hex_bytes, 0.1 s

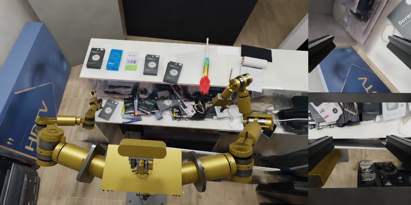R 458 1198 547, 0 100 2, 100 0 -6, 91. L -447 1347 737, -13 67 73, 34 72 -60, 91. Camera 1464, 2 89 45, 100 -2 0

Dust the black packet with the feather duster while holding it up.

8008008008008008000068898C97FC80388F91C000
